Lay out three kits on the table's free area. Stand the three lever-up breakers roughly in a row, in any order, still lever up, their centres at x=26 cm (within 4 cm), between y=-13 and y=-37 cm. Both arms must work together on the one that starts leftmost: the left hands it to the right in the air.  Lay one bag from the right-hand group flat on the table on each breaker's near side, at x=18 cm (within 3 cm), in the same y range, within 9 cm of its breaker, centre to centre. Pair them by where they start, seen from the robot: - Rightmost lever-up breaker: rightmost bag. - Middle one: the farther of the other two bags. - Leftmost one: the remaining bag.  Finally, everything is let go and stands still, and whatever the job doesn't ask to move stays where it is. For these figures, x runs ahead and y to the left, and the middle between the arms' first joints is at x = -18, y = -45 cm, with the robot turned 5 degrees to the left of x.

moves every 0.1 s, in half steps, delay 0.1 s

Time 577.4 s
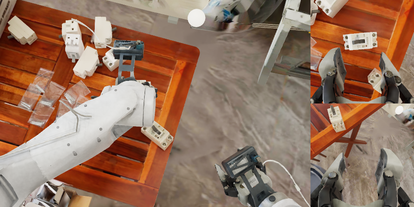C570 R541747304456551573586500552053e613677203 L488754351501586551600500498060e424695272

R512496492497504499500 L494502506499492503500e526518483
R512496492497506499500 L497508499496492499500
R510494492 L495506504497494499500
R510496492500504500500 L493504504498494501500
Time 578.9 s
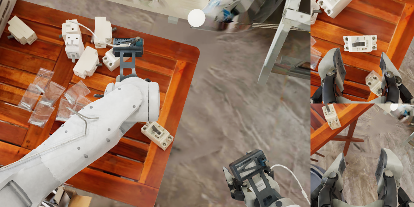C570 R544746302459552575588500548053e614676200 L488754352499587550600499503065e430697269

L494504502
L492504503
L492502503
L494502500
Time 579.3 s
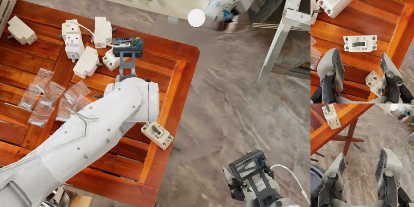C570 R544746302459552575588500548053e614676200 L488754352499586550600499503065e430698269

L494502500
L492522513
L489540525
L489548518
L491546511e531510485
L492536503e528512482
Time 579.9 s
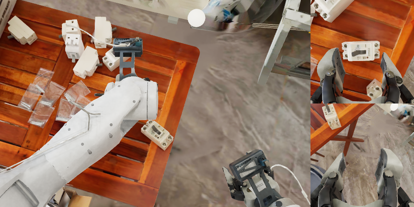C570 R544746302459552575588500548053e614676200 L487761356499586551600500502065e433698268

L491532497
L491518499499498503460
L493508498499498503460
L496502499498500501460
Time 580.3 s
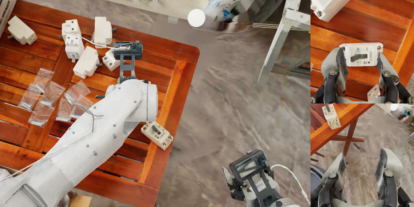C570 R544746302459552575588500548053e614676200 L487765356498586550600500503048e436699266

L496502499498500501460
L494504500498498501460
L494504500500498500460
L494490500
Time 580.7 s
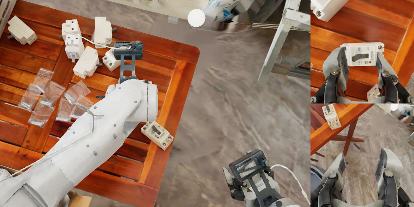C570 R544746302459552575588500548053e614676200 L487765356499587550600500503048e436699266

L494478500
L492442503
L493414504
L499436511e497496505
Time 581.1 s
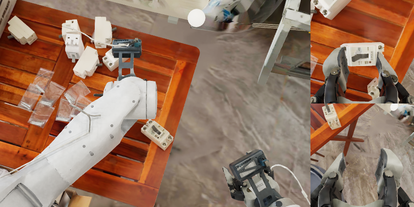C570 R544746302459552575588500548053e614676200 L487756355499587549600500504048e434699267

L499476509e511504494
L496504495
L493504498
L494502502
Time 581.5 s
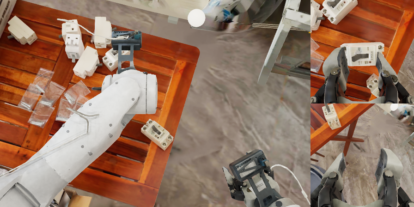C570 R544746302459552575588500548053e614676200 L487752356499587550600499503048e433699266

L494502502
L494502502
L494500502
L494500502
L496502501
L496502501
L496500501
L496500501
L496500501
L490508482501510502490
L483514461501520502490
L474526441498526501490
L474528435498530501490
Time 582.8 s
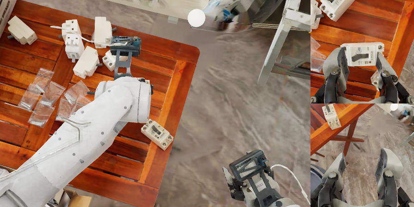C570 R544746302459552575588500548053e614676200 L485755349505587550600500490048e426701262

L473528433499532503490
L475528432501532502490
L476534442500526500490e450510451
L480540452498520501490
